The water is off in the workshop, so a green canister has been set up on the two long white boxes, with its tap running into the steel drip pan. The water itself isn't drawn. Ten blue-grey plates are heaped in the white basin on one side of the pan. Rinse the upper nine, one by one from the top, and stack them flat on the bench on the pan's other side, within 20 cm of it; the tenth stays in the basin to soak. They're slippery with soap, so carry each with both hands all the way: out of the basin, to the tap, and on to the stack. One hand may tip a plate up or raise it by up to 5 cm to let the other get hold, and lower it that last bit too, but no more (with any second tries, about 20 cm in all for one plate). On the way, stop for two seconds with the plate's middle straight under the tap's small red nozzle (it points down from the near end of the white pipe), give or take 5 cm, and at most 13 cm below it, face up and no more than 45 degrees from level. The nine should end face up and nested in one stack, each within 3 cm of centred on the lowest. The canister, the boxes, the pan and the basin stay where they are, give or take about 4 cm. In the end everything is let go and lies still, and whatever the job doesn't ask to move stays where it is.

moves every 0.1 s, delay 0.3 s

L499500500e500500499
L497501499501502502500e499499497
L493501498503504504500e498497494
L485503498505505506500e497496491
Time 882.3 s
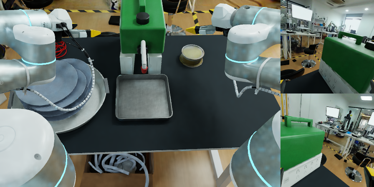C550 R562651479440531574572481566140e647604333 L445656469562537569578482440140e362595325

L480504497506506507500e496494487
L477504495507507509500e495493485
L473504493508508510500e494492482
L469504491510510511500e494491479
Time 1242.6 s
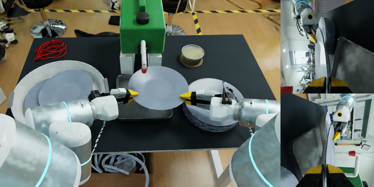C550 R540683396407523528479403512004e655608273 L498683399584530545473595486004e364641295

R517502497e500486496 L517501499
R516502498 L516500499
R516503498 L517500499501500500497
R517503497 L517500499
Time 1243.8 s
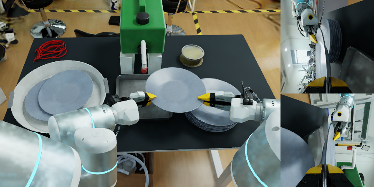C550 R558683394407525526478403512003e654596268 L516683396583528548475596486004e376658310

R517502497499500500498 L516499499e514509518
R517503497 L517499499500499500497e514507521
R517503497498500499498 L517500499
R518503497 L518499499
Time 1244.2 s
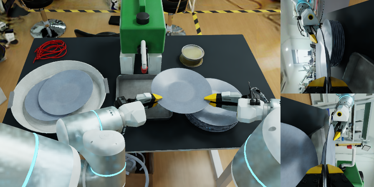C550 R564683393407525526477403512003e653593267 L521684395583527548477596486003e381663314

R517502497 L517499499500500499497
R517503497498500500498 L517499499
R517503496 L516499499499500499497
R517503496497500500498 L517498499
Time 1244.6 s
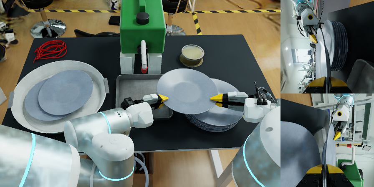C550 R570683393407526525476404513003e653590266 L527684394583527549477596486003e387666321

R517503497497500500498 L517498500499500500497
R517503497 L517498500e519503523
R517503496497500500498 L517498500499500500497
R517503496497500500498 L517498499
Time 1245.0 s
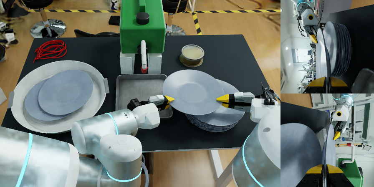C550 R576683392407527524476404515003e653587266 L533684393583527549478596484003e393669326

R517503496 L517498499499500500497
R512503497 L511499500
R512504497498500500498 L512499501
R513504497 L512500501499500500497
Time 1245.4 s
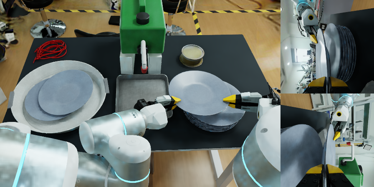C550 R582683391407527523476404517003e652585266 L539684392583528548478596482003e400671332

R514505497497501500498 L514500501
R513505497 L512500501
R512505497 L511500500
R511505497 L510500501
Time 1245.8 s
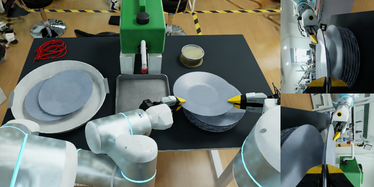C550 R586683391407528522476405518003e652584266 L544684391583529548478596480003e405673336

R510504497 L509500501499500500497
R509504497498500500498e500494505 L508500501
R508504497e500494505 L507499501
R507504497 L507499501
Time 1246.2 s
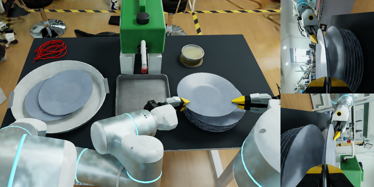C550 R590684390407528523476405519003e652583266 L547685391583529547478595480003e409674338

R507504497 L506499502
R506504497 L505499502
R505503497 L505499502
R505503497498500500498 L504499502
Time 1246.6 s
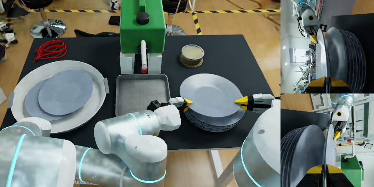C550 R593684390407528522476405520003e652582267 L551685391583530547478595479003e412675339

R505503497 L504499502
R505504498 L504499502499500500497
R505504497 L504499502
R503503498 L503498502e506503499
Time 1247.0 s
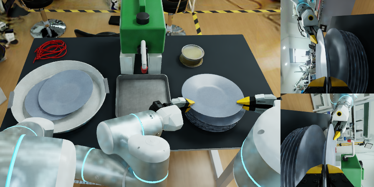C550 R595685390407529522476405520003e652582268 L552686390583529547478595479003e414676340

R503503498 L502498502e506505497
R504503497 L503499502
R504504497 L503499502
R505504498 L504499502
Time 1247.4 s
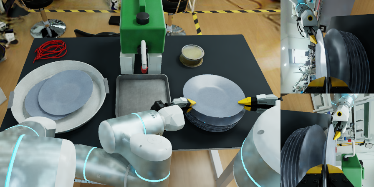C550 R596685390407529522475405520003e652581268 L554686390583530546477595478004e416676341

R505505498 L504500502
R503504498 L502500502
R501504497 L500499502
R501503497 L500499502
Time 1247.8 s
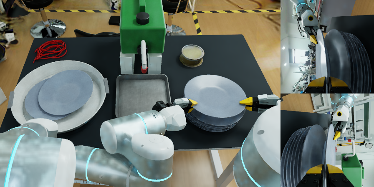C550 R598685390407529522475405520003e652581268 L555686390584530546478595478003e417678340

R501503497 L500499502
R501503498 L500499502
R501503498 L499498502
R501503497 L499498502
R500503497 L500498502
R500503498 L500499502
R500503498 L499499502
R500503497 L499498502
R500503497 L499498502
R500503497 L500498502
R500503498 L500499502
R500505497496499492522 L500501502496500507521
R500507497494498484522 L500503502492500514521
R500503498494497481516 L505486504494503516514
R498505497494496482500 L505486504494504516500
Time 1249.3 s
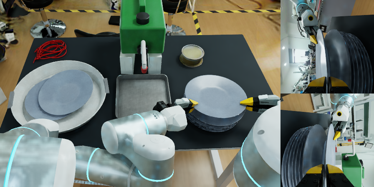C550 R598686389407531521474406522006e652580269 L555689390582534546476594475006e420676342

R496505496494496482500 L503486504494504516500
R497504495494496481500 L501488504494504516500
R500503492494496483500 L495487503495503515500
R504502490494497484500 L490486502496502513500
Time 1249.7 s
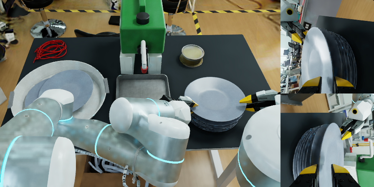C550 R600688390418555516450418527024e649566273 L555692389573558537455581462021e431663362

R507503491495498488500 L491487501497501509500
R508501491498498494500 L491487501500500504500
R511501491 L490488499
R515499490 L488491495
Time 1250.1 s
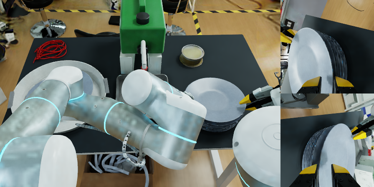C550 R601688389431572509432432530024e645553278 L553691387561574528439566456022e440651374

R519498491 L488490495
R520498491 L488489496
R517499492 L490490497
R506498495500502504500 L490491500503500494500
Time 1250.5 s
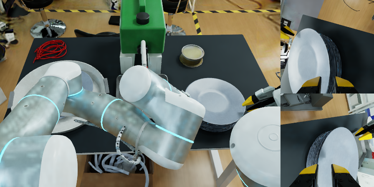C550 R603687386435576506429436528024e642549278 L548689386558577527436563456023e439648375

R495496498501503508500 L488493503505499491500
R490496499502503510500 L483500499504499491500e465520478
R490496500502502509500 L486500499503499491500e467524474
R490497500502502509500 L485502499502498491500
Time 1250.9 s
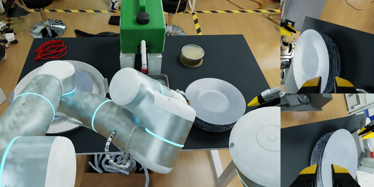C550 R607685384434574506430435528024e642548276 L545686386560574530439567458023e434647375

R490497501503503509500 L485501500502497491500
R490498501503503509500 L484502500502498492500
R488498500502502510500 L484503501503498492500
R487498500502502510500 L482502502503497491500
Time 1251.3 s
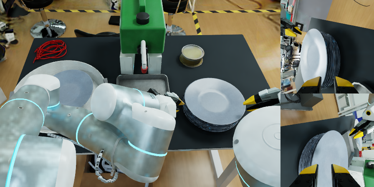C550 R601683384423563511441424527024e644555271 L539685386569563536448578464023e419654365

R489499501502503510500 L481505501502497491500
R489500501502503510500 L480505502502497492500
R488500500502502509500 L480504503502497492500
R489501500501501506500 L481504504501497494500
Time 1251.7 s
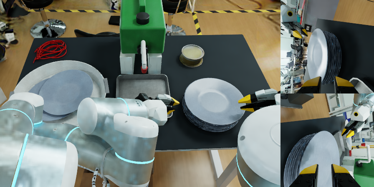C550 R595681385416551515453416526024e647562268 L534684386576551540458586470023e406661351

R489501501501501503500 L479506505500496497500
R487501501 L481502506501497498500
R484501500500501502500 L482500506e477490482
R485501500 L482499506501498498500e477487483
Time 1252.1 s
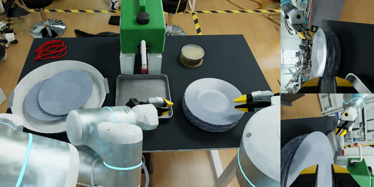C550 R590681386411542518462410524024e649569266 L529685386580543542467590473023e394665335

R485501500500501502500 L483498505
R486501501 L482502505501499498500
R485502500500501502500 L483499506
R485502500 L480500507
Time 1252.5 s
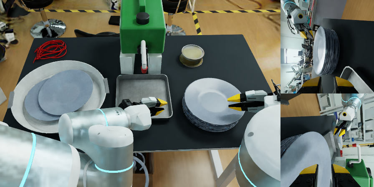C550 R584680387410540519464409523024e649571266 L523685387581540543469591474023e386662327

R485502500e502503503 L482497506
R485502500500501501500 L482497506
R484503500 L483496506
R483503499 L483496506
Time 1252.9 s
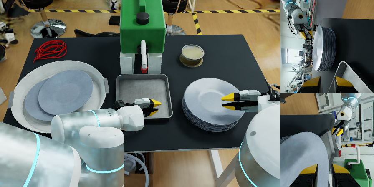C550 R578680388410538520466409523024e650574266 L518687387582538543471592474023e379658320

R484503499500501500500 L483496506
R483503499 L482497506
R482502499 L482497506
R484503499500501500500 L482497506
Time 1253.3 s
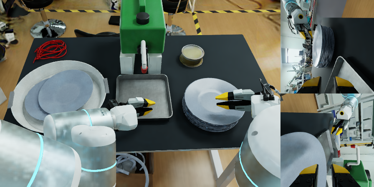C550 R573680389410538522467408522024e651575266 L512687388582538543471592474023e374653314

R484503499 L482496506501499499500e485481481
R483503499500502501500 L482497506e486480480
R484504499 L479503506
R482503498500501501500 L480502506
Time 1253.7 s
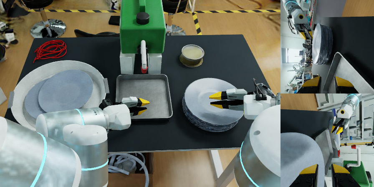C550 R566680390410538523467408521024e651578267 L507686388582537543471592474023e369647308

R484503499500501501500 L481499507
R483503499500502501500 L481498507
R483503499 L481497506501499500500
R482503498500502501500e502510504 L482497506
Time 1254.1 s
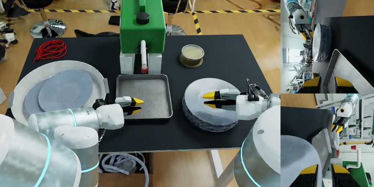C550 R561680391411537526468408521024e652582267 L501686389582537543472592474023e364640302

R484503499501502500500 L481497506
R482503498500502501500 L482497506501500500500
R482503499501502501500 L481497506
R482503499501502501500 L480497508e496488477
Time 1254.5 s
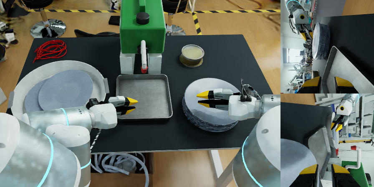C550 R555681392412537530468407520024e653586268 L495687389582537543472592475023e361634295

R482503498500502501500 L481498507e497490477
R483502498500502501500 L475508507502498502500
R483503498501503501500 L477503507
R482503499501503501500 L479499507e498487484
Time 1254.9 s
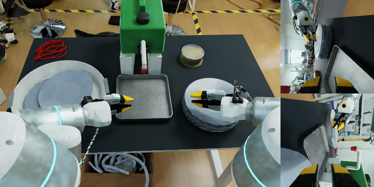C550 R550681392413535533470407519024e654592269 L492684390584535542473593475023e359629289

R481503498500503502500 L480499507e497485487
R482502499501503501500 L484495506
R482503499501503501500 L484495506501500499500
R482502499501503502500 L481497506
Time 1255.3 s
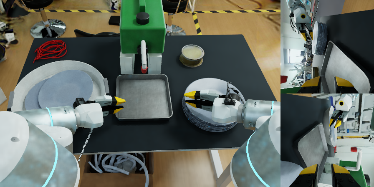C550 R543681393414534538471406519024e654602270 L483687391583537543472593476023e358624281

R482503499501503501500e495533500 L479498507
R482503498501503501500 L480498507502499501500
R484504499501504501500 L481498507
R484505499501504501500 L480499507
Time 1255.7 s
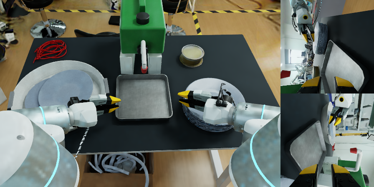C550 R538681394416532543473405518024e654611271 L479687391584535542473593476023e358620276

R481502498501503502500 L480499506
R481503499501503501500 L481498506501500500500
R482503499501504501500 L480498506
R480502499501503501500 L479499507
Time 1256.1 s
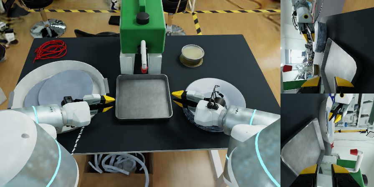C550 R531681395418530549475405517024e650627272 L473687392584535542473593477023e358615271

R481503498501503501500 L480499507e502495487
R482503499501503501500 L481498506e502495488
R482505499501503501500 L479499507502499501500
R483505500501503500500 L479499507
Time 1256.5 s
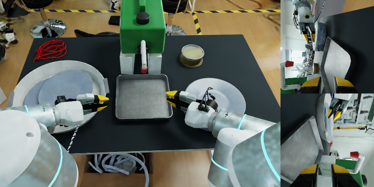C550 R526681396421528555477404516024e646640274 L467687392584534541473594477023e358611267

R483505500501503500500 L480499506
R482504499 L480498506501500500500
R482505499500502501500 L481498506
R483505500501502500500 L479499507
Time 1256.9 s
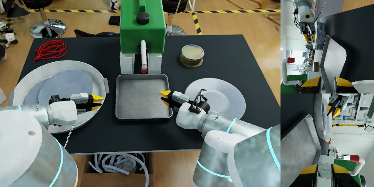C550 R520681397424526560478403514024e639653277 L462687393584534541473594478023e359609263

R481505499501502500500 L481499506
R483506500501502500500 L481498506
R481505499501502500500 L481498506501500501500
R483506499e487515514 L481498506
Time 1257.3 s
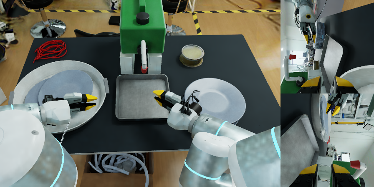C550 R514682397426524563479403513024e632663280 L456687393585533541474594478023e359606261

R481504499e492510519 L480499506
R483507500501498497500 L481498506502500500500
R481505500 L481498506
R482504500 L480499507
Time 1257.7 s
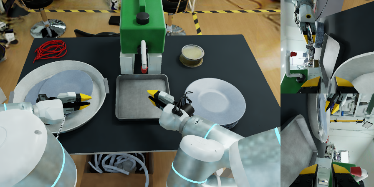C550 R508682398428523566480403512024e625671283 L450687394585533540473594479023e359604260

R481504500500498499500 L481498506
R482504500 L481498506
R482504500 L481498506
R482504499500497498500 L481498506501500501500
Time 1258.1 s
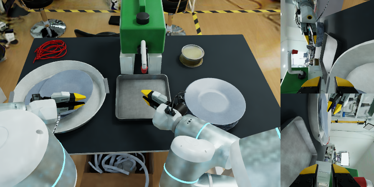C550 R502683399428523565479403511024e622674291 L444687395586532540474594480023e360602258

R482505499500496497500 L482498505
R483504500500495497500 L481498506
R482504499499495498500 L481498506501500501500
R483503500499495498500 L481498506
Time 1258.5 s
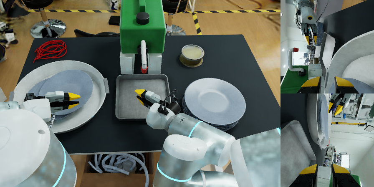C550 R496683400427524564477403510024e619676299 L439687395586532540474594480023e360600258

R482503500499495497500 L481498506
R483504500499495497500 L482498506502500500500
R482503500500494497500e498494527 L482498505
R484505500499494497500 L480499506
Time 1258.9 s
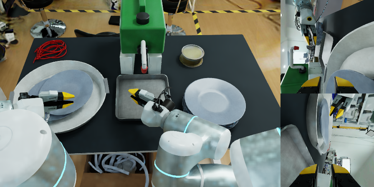C550 R490683400424527559474404510024e618675310 L433687396586532539474594480023e360598258

R485503500499495497500 L481499506
R484501500499494497500 L481498506
R483502499499494497500 L481498506
R484502500499494497500 L482497506
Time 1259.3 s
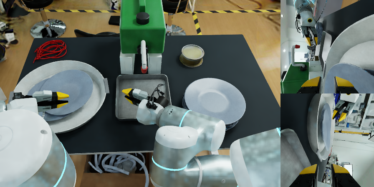C550 R484685401421530553470405509024e617672321 L427687396586531539474595481023e360598257

R483503499499494497500 L482498506
R486503499499494497500 L484498505501501501500
R487503500499496496500 L484498505
R488504500498497495500 L483498507
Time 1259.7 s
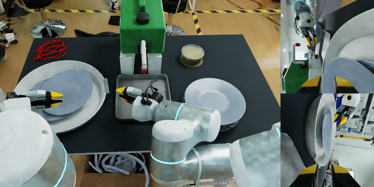C550 R477685401418534547466406508024e616667333 L421688397586531540474595481023e360597257

R486503500498497495500 L483498507
R486502500499497494500 L483498506
R486503500499497494500 L482497506
R485502500498497495500 L482497506
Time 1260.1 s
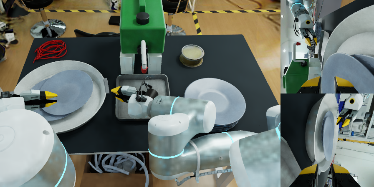C550 R473685402418539542461408509024e613660345 L416688397587531539474595481023e360596258

R486503500498497495500 L482498507
R491502500499498496500 L487498506
R492503501499499496500 L487498506502500500500
R491506500498500495500 L487497505
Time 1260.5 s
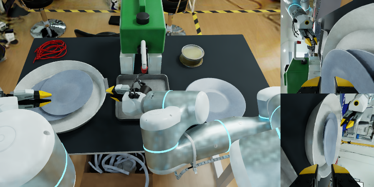C550 R468686402420546538454412510024e607654357 L410688398587531539474595481023e360595259

R488504501499499495500 L483499506
R488503501499499494500 L483499507
R490505502498500494500 L483498507
R488503502499499494500 L483498507
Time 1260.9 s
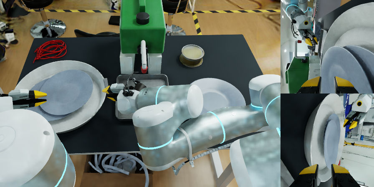C550 R464687402422551536449414511024e601649365 L405688398587531539474595482023e359595260

R493504502500500496500 L488498506
R494503502500500496500 L488498506
R494507501498500495500e484488513 L489498505
R492504502499500496500 L487498506
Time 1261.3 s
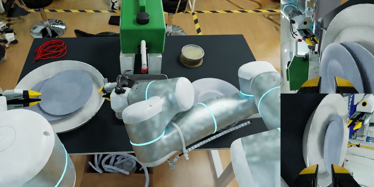C550 R460688403425557534444418513024e593643373 L399688399587531539474595482023e359595261

R493503503500501496500 L487498506
R496507502499501496500e485489511 L489498506
R495505502499500496500 L490498506
R496505502500500496500 L492498505
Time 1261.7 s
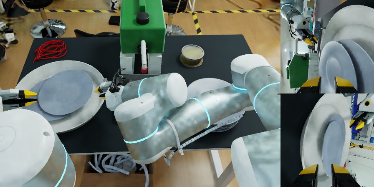C550 R456688403428561533440421515024e586639377 L395689399587531539474595482023e359595262

R496502503 L493498505
R500504502500500498500 L496498505
R501506502499501497500 L496498505
R499505502 L496497505
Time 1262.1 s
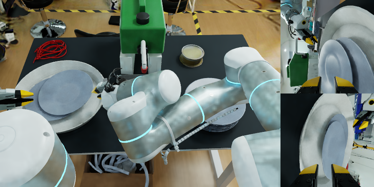C550 R454689403431564533437424516024e581636380 L392689400587531539474595482023e358595263

R497503502500500498500 L495498505
R500506502 L495498505
R500504503500501497500 L496498505
R500504502 L496498505
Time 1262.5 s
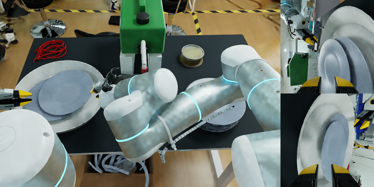C550 R453690403432566532436425517024e578635381 L390689400587531539474595482023e358595264

R499503502 L496498505
R500506502499500498500 L496497505
R500506502499500497500 L496497505
R498502503 L496497505
